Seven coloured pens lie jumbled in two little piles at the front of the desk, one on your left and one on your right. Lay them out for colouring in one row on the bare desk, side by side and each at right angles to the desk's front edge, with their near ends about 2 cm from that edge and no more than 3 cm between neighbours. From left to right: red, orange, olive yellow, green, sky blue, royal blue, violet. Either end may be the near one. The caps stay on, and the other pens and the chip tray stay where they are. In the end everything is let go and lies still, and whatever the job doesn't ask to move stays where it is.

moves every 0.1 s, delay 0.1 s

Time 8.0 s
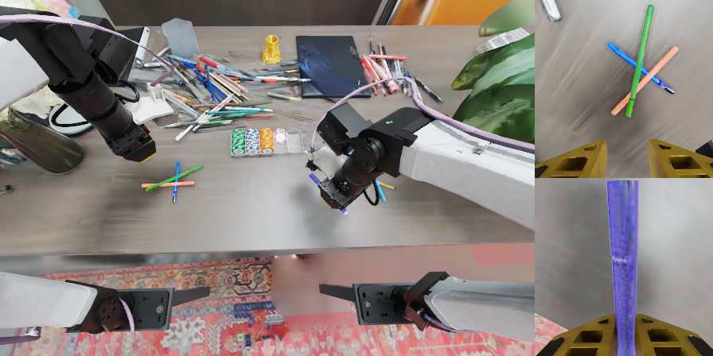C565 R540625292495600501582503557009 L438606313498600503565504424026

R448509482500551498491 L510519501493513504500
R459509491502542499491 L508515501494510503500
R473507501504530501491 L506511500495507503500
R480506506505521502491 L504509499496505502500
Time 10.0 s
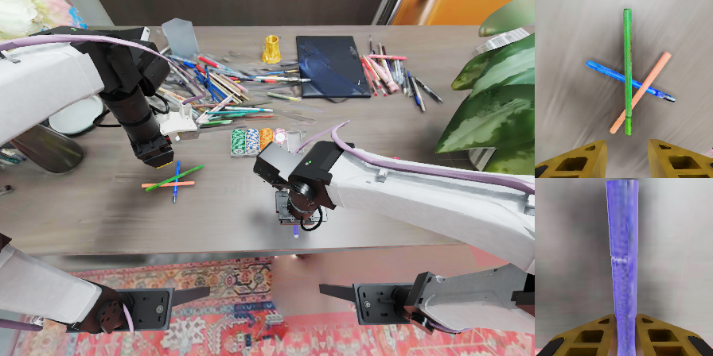C565 R521632284499600501600501503009 L443614314493600495552500415026

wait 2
R500502499 L507512504
R500503499 L514523507
R501506499 L518541509
R501509499 L518553509
R501511498 L512555508
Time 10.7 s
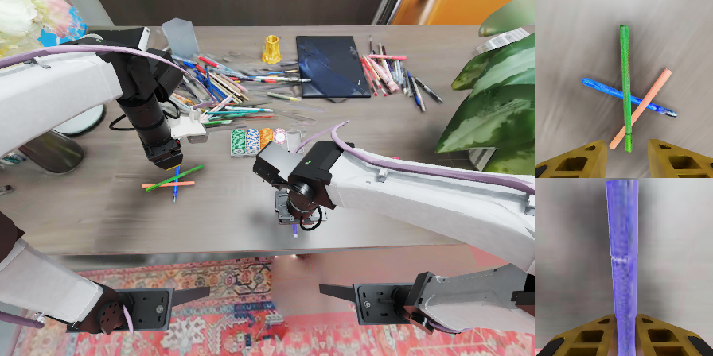C565 R520632284499600501600501503009 L447621315492599494550499414026

R503514497 L509550509502497499500
R504515496 L506532509504497498500
R505515496 L505516508504498498500
R504514496 L504506506504498498500
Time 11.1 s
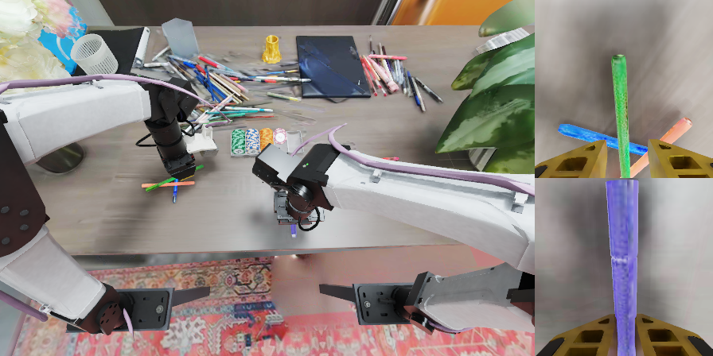C565 R520634284498600502600502503009 L448635316491599492551498414026

R504513496 L503503503502498499500
R504513496 L502503501
R505512496 L501503500
R505511496 L501507499
